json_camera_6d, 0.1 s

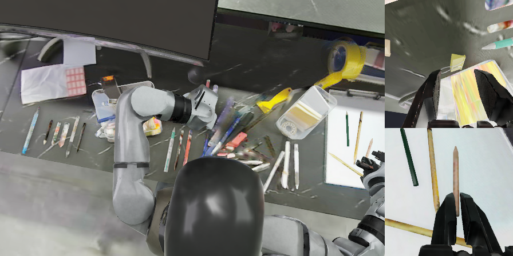R 511 93 726, 28 -47 83, 91 41 -7, 6. L -45 -42 738, -43 13 89, -39 87 -31, 40. Camera 748, 0 -22 -98
{"right": {"position": [0.511, 0.093, 0.726], "rotation": [0.309, -0.778, -0.547, 0.908, 0.412, -0.072], "gripper": 0.006}, "left": {"position": [-0.045, -0.042, 0.738], "rotation": [0.817, 0.480, 0.319, -0.387, 0.867, -0.314], "gripper": 0.040}}

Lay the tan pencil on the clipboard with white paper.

{"right": {"position": [0.513, 0.097, 0.725], "rotation": [0.297, -0.786, -0.542, 0.910, 0.405, -0.089], "gripper": 0.000}, "left": {"position": [-0.050, -0.043, 0.739], "rotation": [0.814, 0.473, 0.338, -0.376, 0.872, -0.314], "gripper": 0.040}}
